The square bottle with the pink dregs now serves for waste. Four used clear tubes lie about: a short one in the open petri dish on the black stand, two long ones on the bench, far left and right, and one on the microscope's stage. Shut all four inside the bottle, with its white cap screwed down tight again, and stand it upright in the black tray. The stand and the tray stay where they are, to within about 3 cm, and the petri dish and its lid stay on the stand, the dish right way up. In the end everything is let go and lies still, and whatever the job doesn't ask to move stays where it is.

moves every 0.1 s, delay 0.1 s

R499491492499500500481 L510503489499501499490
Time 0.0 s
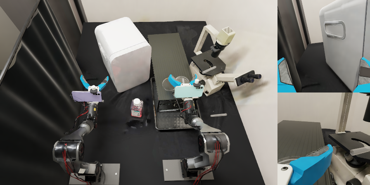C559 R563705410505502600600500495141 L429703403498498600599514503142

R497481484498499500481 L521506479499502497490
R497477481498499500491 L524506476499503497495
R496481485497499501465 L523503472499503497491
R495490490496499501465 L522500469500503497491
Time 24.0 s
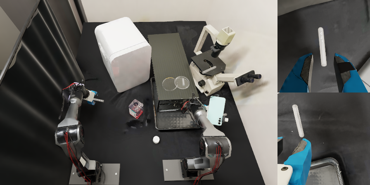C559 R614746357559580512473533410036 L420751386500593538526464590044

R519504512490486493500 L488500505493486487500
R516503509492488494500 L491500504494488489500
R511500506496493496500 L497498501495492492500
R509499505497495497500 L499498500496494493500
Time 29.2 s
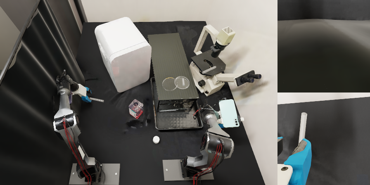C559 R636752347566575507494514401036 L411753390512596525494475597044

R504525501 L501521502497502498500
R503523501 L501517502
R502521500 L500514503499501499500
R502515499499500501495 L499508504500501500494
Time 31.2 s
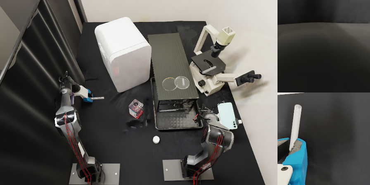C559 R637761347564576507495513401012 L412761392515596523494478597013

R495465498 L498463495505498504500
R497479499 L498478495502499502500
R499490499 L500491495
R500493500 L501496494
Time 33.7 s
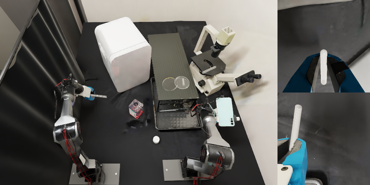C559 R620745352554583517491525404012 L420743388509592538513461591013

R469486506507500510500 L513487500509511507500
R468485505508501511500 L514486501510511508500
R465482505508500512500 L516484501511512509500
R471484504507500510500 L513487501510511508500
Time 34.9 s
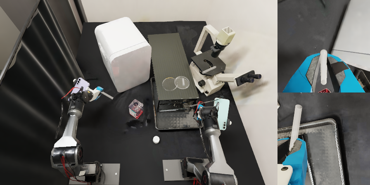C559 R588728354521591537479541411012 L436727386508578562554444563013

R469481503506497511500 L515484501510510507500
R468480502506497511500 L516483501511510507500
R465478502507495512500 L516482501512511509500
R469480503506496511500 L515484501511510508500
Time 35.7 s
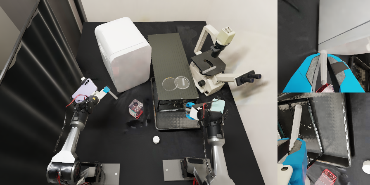C559 R566715354493587549476546415012 L448716384514564576576444533013

R465476503506494512500 L517481499513510509500
R469478503506495511500 L515484499511509508500
R468476504506495512500 L518482498512509508500
R467474505506494512500 L519481497513510509500
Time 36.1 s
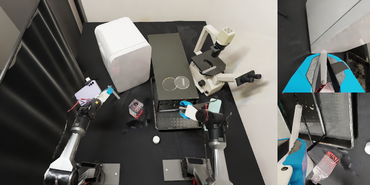C559 R556710354481583552476547415012 L454711383518557580582446520013

R472477505506495510500 L516483498512509508500
R470476506506494511500 L517482497512510509500
R467475507505494513500 L520481496513511509500
R472478508505495511500 L518484496512509507500
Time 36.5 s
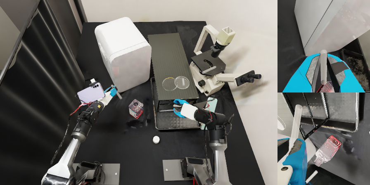C559 R545703354468578554476548416012 L459707381523549584588453503013

R471477511504495512500 L520483495513509507500
R469477513504494514500 L522482493514510508500
R476481513503496512500 L517485495512508507500
R475481517503496513500 L519485494513509508500
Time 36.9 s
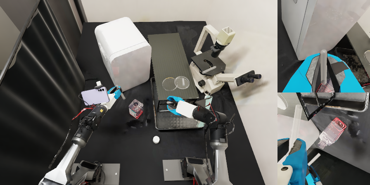C559 R535695355454570555476550416012 L467702378530541586591460487013

R473481523502496515500 L523484491515510509500
R480484521502498512500 L518487494512508507500
R482484528502499514500 L520487492513508507500
R481485536501500516500 L524487489515510509500
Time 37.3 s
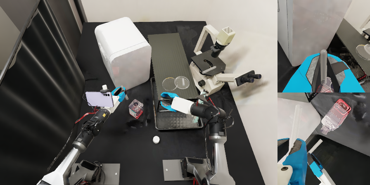C559 R526691359442563551475546415012 L474699375536533587591469473013

R482490544500501518500 L528489486516511510500
R487494546499504517500 L527491486516511510500
R492498542499504514500 L522492489514509509500
R496502536498505511500 L517493491512507507500
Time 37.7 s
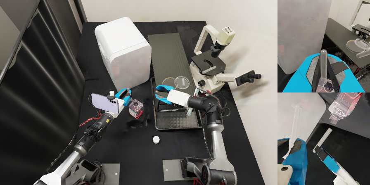C559 R520689369431552550468540414012 L483697371545525586589482458013

R498504530498504509500 L513494492510505506500
R500505526498504507500 L510495493509504505500
R501505522498504506500 L508496495508503504500
R502504519498504505500 L505496497506502502500
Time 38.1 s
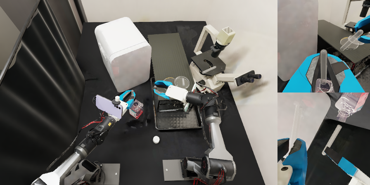C559 R518690376428547550463535414012 L488697368550522584587493450013

R502504518499504504500 L504496498506501502500
R502505517499504504500 L504497498505501502500
R502505517499504504500 L503497498505501502500
R502506516498503504500 L502497498505501501500
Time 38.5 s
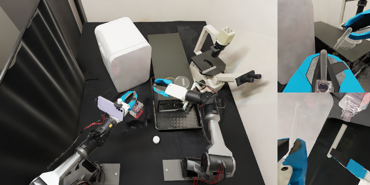C559 R518691380427545552460534415012 L491697366552520583585497448013

R502506513498503503500 L501498500504501501500
R502505510499503502500 L499497501503500500500
R503503509499503502500 L499496501
R503503508 L498497502
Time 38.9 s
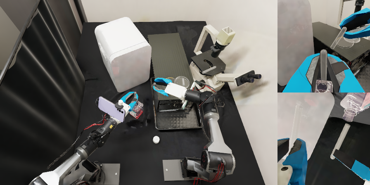C559 R518692382427544552459532415012 L491697365553519583584498446013

R503504507 L497497502503499500500
R503504507 L497497502
R503504506 L498497502
R502503504 L499498501
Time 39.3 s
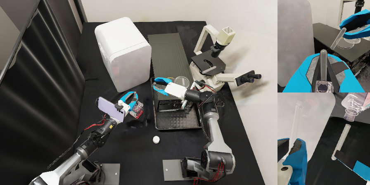C559 R518692383427544553457531415012 L491696366553517583584499446013

R501501502
hold
hold
hold
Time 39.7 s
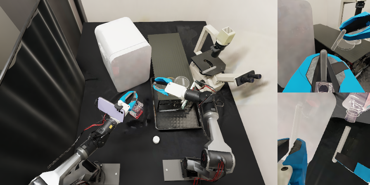C559 R518693383427544553457531415012 L491696366552516584585499447013

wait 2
L501506502
L502511505
L502514504
L502515503
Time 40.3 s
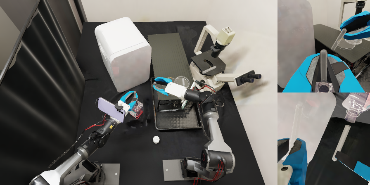C559 R518693383427544553457531415012 L491697366552516584585499447013

L501516501
L501517501
R496499494500498499500 L501524501
R493498488500497499500 L502530501
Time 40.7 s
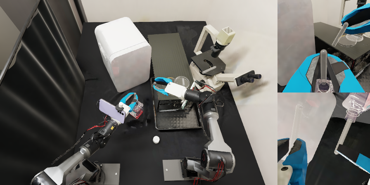C559 R518693383427544553457531415012 L491702367552516584585499447013

R490498484500496499500 L503533500
R488497480501495499500 L503533500
R488497478501495499500 L503532499
R487498476500495499500 L503532499
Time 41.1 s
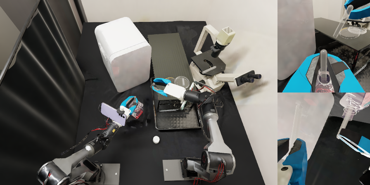C559 R516692381426544552458531414012 L491713367551517584585500448013

R487498475500494498500 L503520498
R487498475500494498500 L503509498
R487499475500494499500 L504503499499502500524
R487499475500495499500 L504502499499502500524
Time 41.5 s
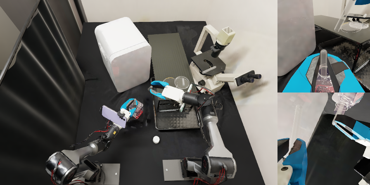C559 R512691375424544548463532413012 L491719367551516584585500448018

R487499476500495499500 L503503499499501500514
R487498476500494499500 L501503500
R488498476500494499500 L494494492499500501521
R488499476500494499500 L487483484499500501521
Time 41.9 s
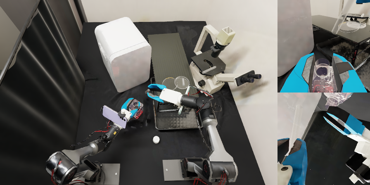C559 R508690370422544545467532411012 L492719366553516583584500446042

R488499475500494500500 L488488485499500501540
R488499476500495500500 L491500490498500502535
R488499476500494500500 L494516495497501505540
R488498476500494500500 L496524496497503506532
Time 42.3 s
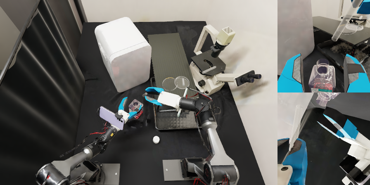C559 R504690364420544541471532410012 L489716363553517583584500446095

R489498478499495500500 L496533494495504507519
R490498479499495500500 L496541492493505507505
R492499481500496500500 L495542491492505506500
R495500485500496499500 L497531492494504504500
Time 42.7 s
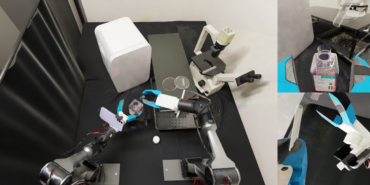C559 R501689359418543537475531408012 L487726361554527580582503443120

R495500486500497499500 L497524492495503503500
R496500487500497499500 L495520493495501502500
R496499488 L494520494495501501500
R497500489 L494519495495501501500
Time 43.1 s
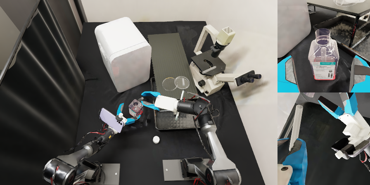C559 R499689357417543535477531408012 L485735359555534576580503440120

R497500489 L496516495496501501500
R498501490500497499500 L498512495497501501500
R498501490 L497510496
R498501491 L497510496497500500500
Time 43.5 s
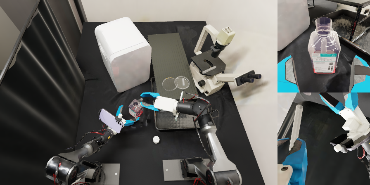C559 R498689355417543534478531407012 L484739358556538574580501439120

R498501491 L497509496
R498500492 L497510496497500501500
R499501492 L497508497
R499501492 L498505498
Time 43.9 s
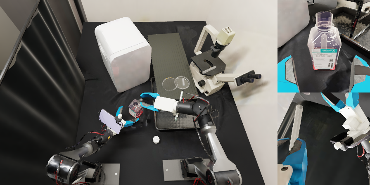C559 R498689355417544534478531407012 L483741357556539573579500439120

R500501492 L498505498
R500501493 L498505498
R500501494 L497505499
R500500496 L497505498
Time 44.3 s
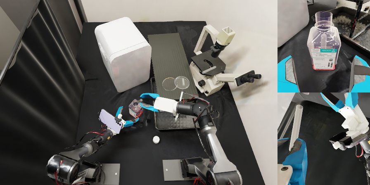C559 R498689354417544534479531407012 L483741357556539573579500439120

R500500498 L498505499
L499504499
L499503499
hold
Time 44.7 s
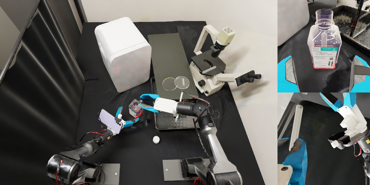C559 R498689353417544533480531407012 L483742357556540573579500439120

hold
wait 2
L507503510500500499493
L514507519500500499493
L519507528502500499489
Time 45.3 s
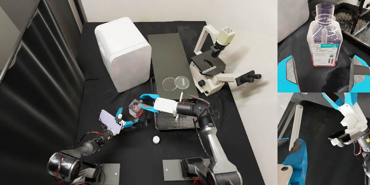C559 R498689353417544533480531407012 L483746357555543571580498440115

L522502533505500499492
L516495526505500498485
L509490516505500498488
L505488509504500499494
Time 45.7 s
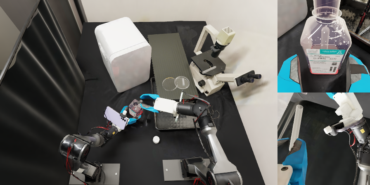C559 R498689353417544533480531407012 L488751363555544571580498440098

L505488507504500499500
L504489507504500499500
L504489507504500499500
L503490506503500499460
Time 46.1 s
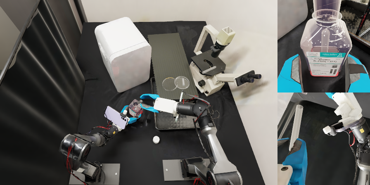C559 R498689353417544533480531407012 L488750364555543572580499440095

L503493504502501499460
L501496502501500500460
L501497501501500499460
L501497501501500500460
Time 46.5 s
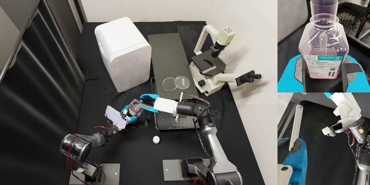C559 R498689353417544533480531407012 L489749365555542572580499440079

L500497502501500500460
L502486504503502501490
L502475507506504502490
L505473509510508504490
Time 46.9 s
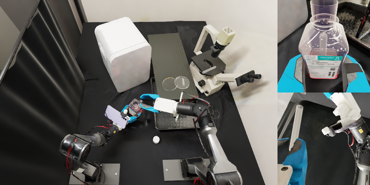C559 R498689353417544533480531407012 L489749365555542572579500439079

L507472512513511505490
L509472512515513505490
L509473511516514505490
L509476508516515505490
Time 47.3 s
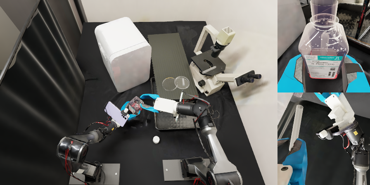C559 R498689353417544533480531407012 L489744369560540570572512431079

L508478506515516506490
L507481502514516506490
L506483500514516506490
L504486497514516506490
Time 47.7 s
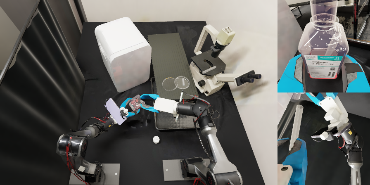C559 R498689353417544533480531407012 L490740371569536563556529423079

L502489494513516506490
R499504504 L503489495510512503490
R498508508 L504490496506507500490
R497511509 L504490498504503498490
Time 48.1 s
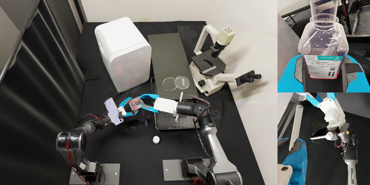C559 R498689353416544533480531407012 L489740371574535558544539419079

R497514510 L504489500503502498490
R498515512 L503489500502501498490
R498515512 L502490500502501497490
R497521515 L502491500502501498490
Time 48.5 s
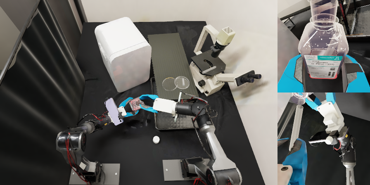C559 R497693354416545532481531407012 L490739370575534557543540419079

R496527517 L502492500
R496531519 L503495500
R498534519 L506493498
R499534518 L509489497503503498490
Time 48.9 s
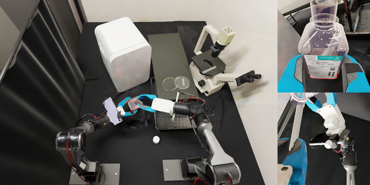C559 R494696356415541531482532407012 L487741372573536558545539420079

R502530516498502498500 L511485496504503497490
R504532516498503497500 L513483496504504496490
R505535516497503496500 L513483496504504496490
R505536515497504495500 L512485495504504497490
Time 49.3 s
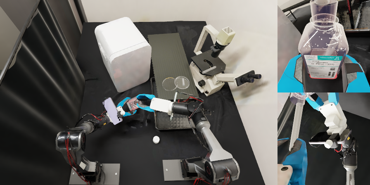C559 R492696357413538531482534408012 L486742372572537559546538420079

R507538516496504495500 L512486495504504497490
R508541517496504494500 L511487496504504498490
R509545518496505493500 L509488497504503498490
R511548520495506492500 L506490498503502498490
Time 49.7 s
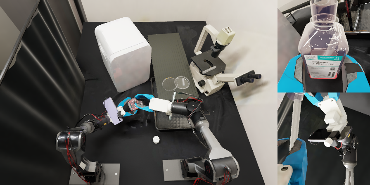C559 R490695357411534529483535408012 L487741371573536558545538419079

R514548521495507491500 L504491499503502498490
R517549523495508490500 L501492501
R519549522495508490500 L496494504
R520549522495508490500 L493495507499496497490
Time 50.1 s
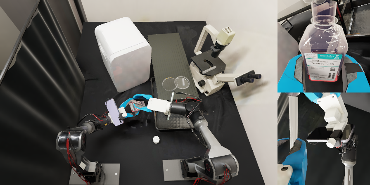C559 R488695357410533528484535408011 L492739369577534554539542418079

R518547519494507490500 L491498509498495498490
R513531512496505493500 L483517511494493503460
R509518508498503496500 L481525511493492505460
R502504503 L483527509493493506460
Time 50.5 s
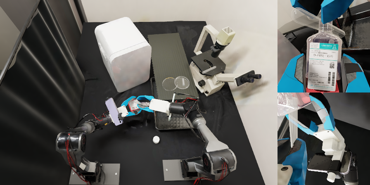C559 R494711363417545532481531407011 L495730369580524554541543420076

R495491497501498503500 L486530504493495507460
R494488496502498503500 L488530501494497508490
R494488496501498503500 L490527500495498507490
R495490497501498502500 L492522499495498506490
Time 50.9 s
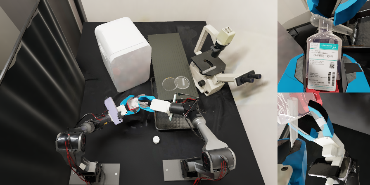C559 R495713364418546533480530407011 L492732371578527557544542421076

R496492497 L496516498497499504490
R497494499 L499511497498500502490
R499496500 L501506496
R500497500 L502502498
